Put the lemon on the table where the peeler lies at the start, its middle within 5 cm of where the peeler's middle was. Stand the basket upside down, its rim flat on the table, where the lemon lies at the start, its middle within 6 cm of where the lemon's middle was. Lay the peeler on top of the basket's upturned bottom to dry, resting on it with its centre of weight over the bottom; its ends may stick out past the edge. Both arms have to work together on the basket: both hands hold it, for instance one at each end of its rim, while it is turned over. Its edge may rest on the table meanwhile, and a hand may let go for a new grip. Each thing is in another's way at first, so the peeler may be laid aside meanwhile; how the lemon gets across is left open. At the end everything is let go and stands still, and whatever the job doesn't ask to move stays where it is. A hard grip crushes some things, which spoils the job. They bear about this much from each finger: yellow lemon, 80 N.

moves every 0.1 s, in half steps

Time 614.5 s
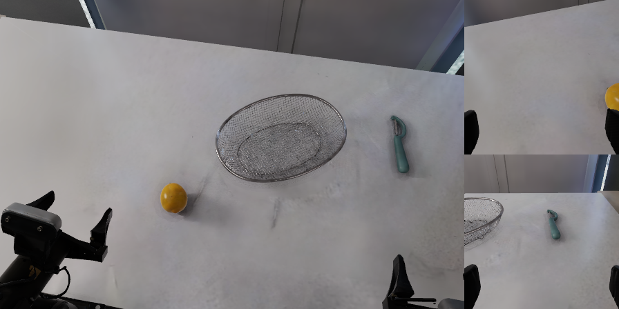C560 R579640281515524596599499484100 L432649310515541590596515477100

R505462526482500500491
R512422553463500499491
R522408591455500499487
R529420617453498497491
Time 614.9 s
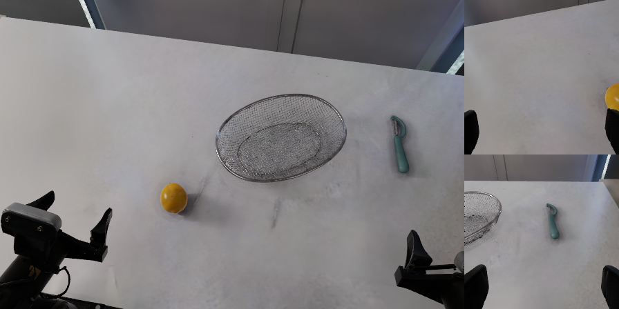C560 R580628291515542590599497484085 L432649310515541590596515477100

R534464630453496499489
R537490637454494503493
R539518637458494504491
R541534637462494505494
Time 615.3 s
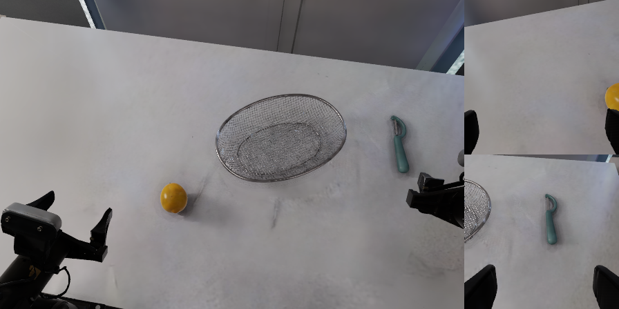C560 R587626315512564576599495488073 L432649310515541590596515477100

R544554628464494505492
R543568624467494507494
R543582614471494508492
R542594608473494507494
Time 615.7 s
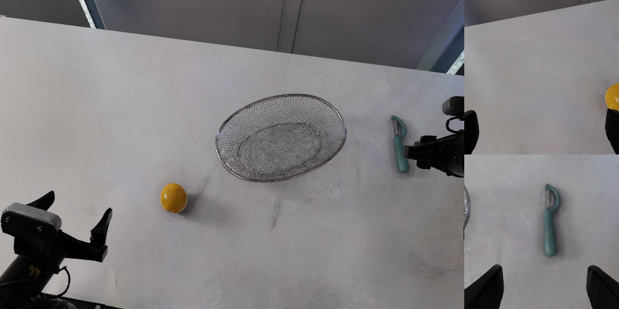C560 R594638336507578563600497492063 L432649310515541590596515477100

R539602594475494507493
R537606584477494507495
R529590564481496506500
R523574546485496507500
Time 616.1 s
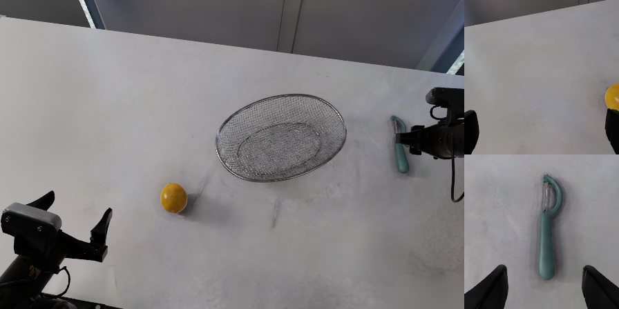C560 R599655349503585552600500495057 L432649310515541590596515477100

R513542524491496504500
R508518511
R503504504
hold
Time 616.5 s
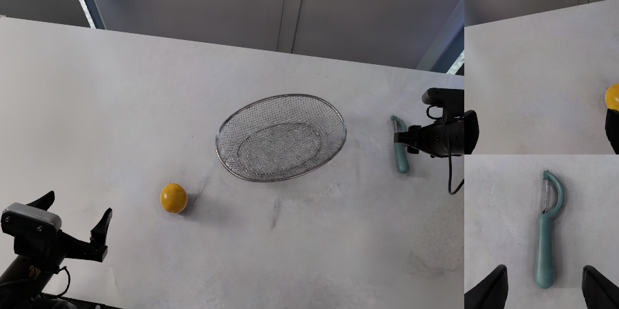C560 R600659351501587550600501496057 L432649310515541590596515477100

hold
hold
hold
hold
hold
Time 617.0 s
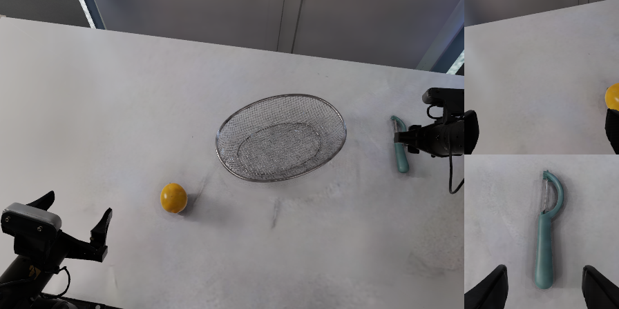C560 R600659351501587550600501497057 L432649310515541590596515477100

hold
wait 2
R505542524500502500494
R509586545500502500494
R509606557502502500489
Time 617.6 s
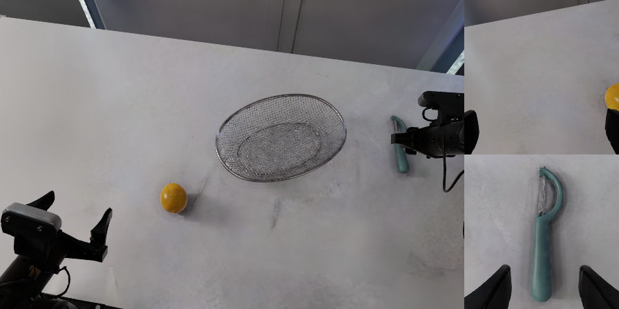C560 R602668355501588548600502495050 L432649310515541590596515477100

R506604560502502500492
R502572551504500499495
R498546543505500497500
R497520527505500497494
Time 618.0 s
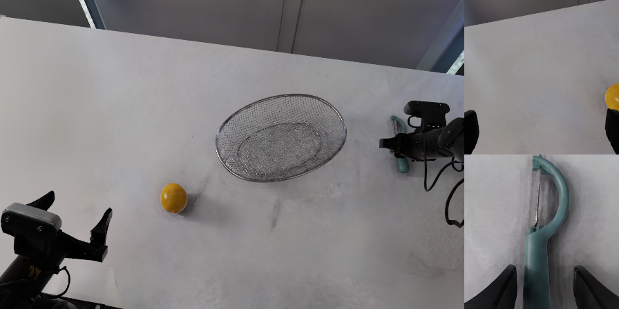C560 R603681361501588548600502494042 L432649310515541590596515477100

R497504517505500497494
R496496511504500499488
R496494509504500499488
R498494509504500499488
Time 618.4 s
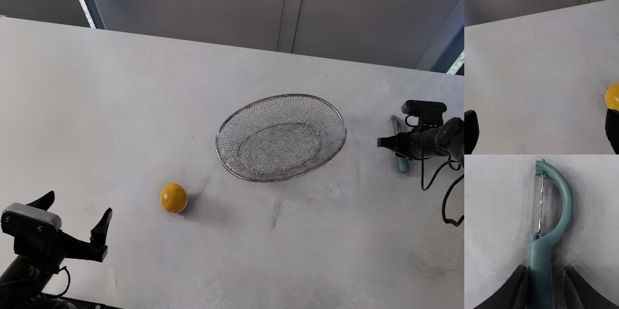C560 R602682362501587548600502495026 L432649310515541590596515477100

R497496507504500499488
R497496507504500497488
R497496507504500497489
R497496505502500498494
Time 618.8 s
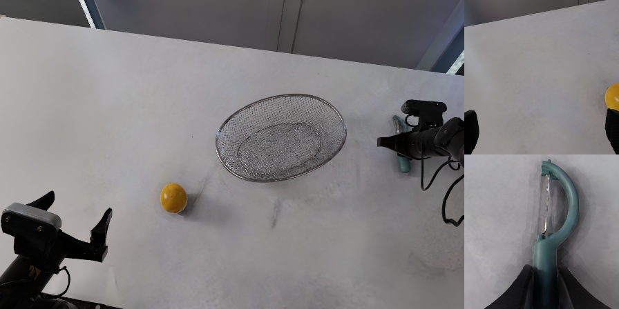C560 R602682362501587549600502495019 L432649310515541590596515477100

R497498505502498498494
R497498505502498498494
R497496505502498498504
R497496505
R497496505
R497496505
R497496505
R497496505
R497496505
R498498502
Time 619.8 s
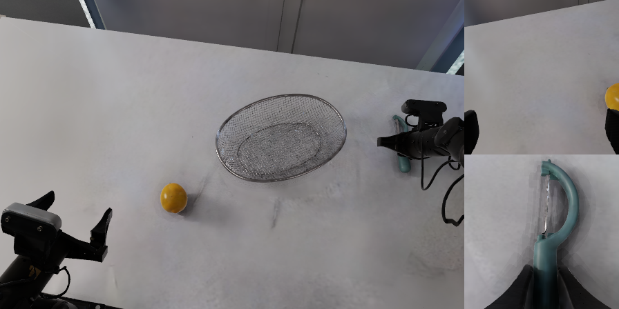C560 R602682362501587549600502495019 L432649310515541590596515477100

hold
hold
R502472500
R505444497
R505400483504502499500
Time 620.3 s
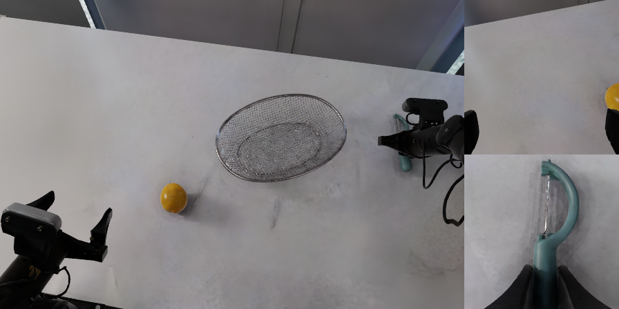C560 R602678362501587549600501496019 L432649310515541590596515477100

R501362473508502498500
R480380441505504497500
R459416408498504498500
R434468381491504498500
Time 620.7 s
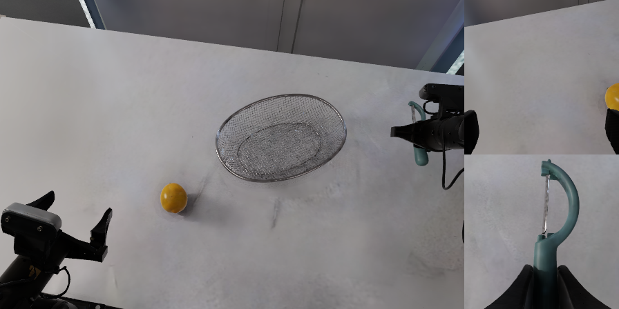C560 R599659353504586551600499494019 L432649310515541590596515477100

R416498372489504498500
R409512371497504495500
R414514376505504493500
R425532386509502494500
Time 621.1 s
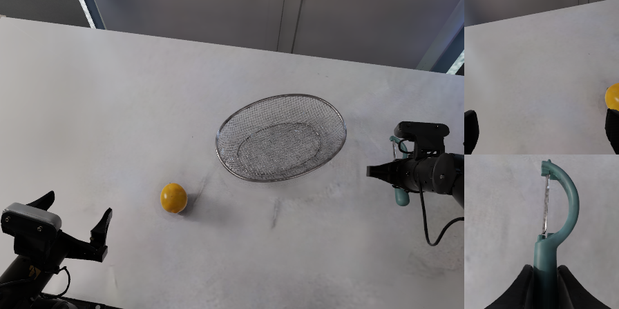C560 R584662331507588548600496493019 L432649310515541590596515477100

R435548397509498496500
R455576419507498503500
R472594440504498507500
R485584464502498510500
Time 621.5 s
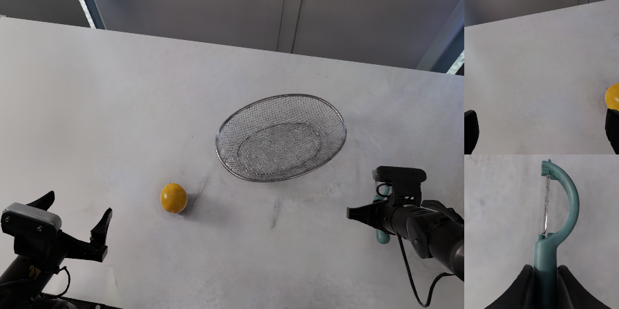C560 R576674317506587550600497494019 L432649310515541590596515477100

R492572479502498510500
R498542490501500506500
R501520494
R503508495
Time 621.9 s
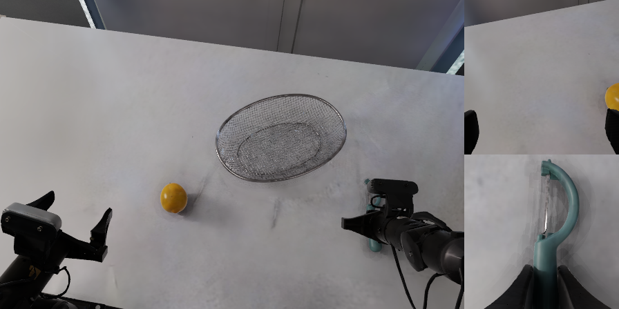C560 R575680316502586551600500496019 L432649310515541590596515477100

R503506493
R504506491
R504506491
R502508491
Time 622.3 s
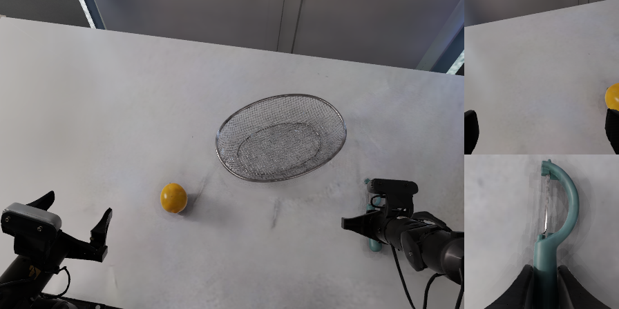C560 R575680316502586551600500496019 L432649310515541590596515477100

R503506493
R502506491
R502506491
R502506491
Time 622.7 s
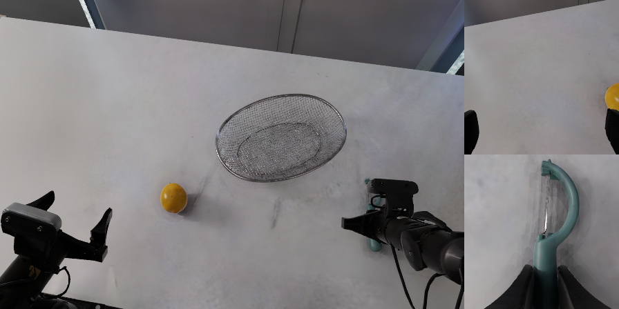C560 R575680316502586551600500496019 L432649310515541590596515477100

R502506491
R502506491
R502506491
R502506491
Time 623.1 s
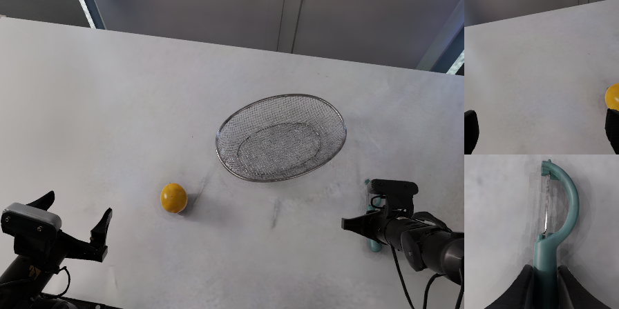C560 R575681316502586550600500496019 L432649310515541590596515477100

R503506493
R502504498
hold
hold
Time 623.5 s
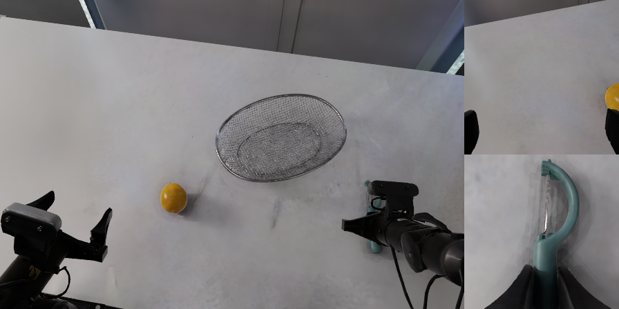C560 R576681315502586550600500495019 L432649310515541590596515477100

R502502500500500500522
R502502500500500500522
R502502500500500500513
hold
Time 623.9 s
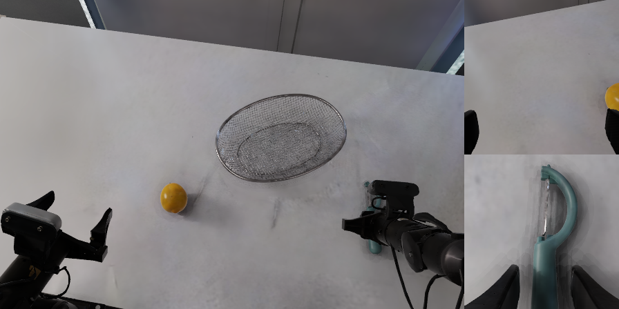C560 R576681316502586551600500495039 L432649310515541590596515477100

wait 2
R496464489500502498500
R490426482499502496500
R479384476503500495509
R469360476507498496509
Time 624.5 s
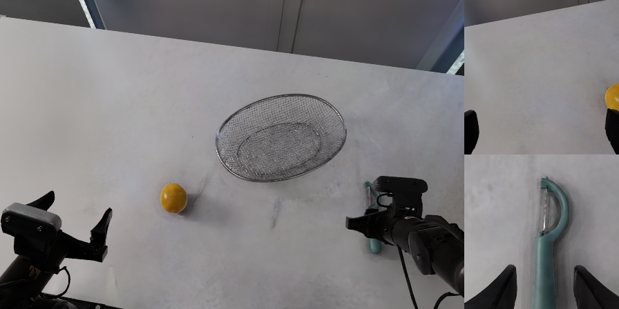C560 R574669313505585552600498495045 L432649310515541590596515477100

R431370481506484501513
R397390486505468503510
R362432493496454503514
R343462500493444504509
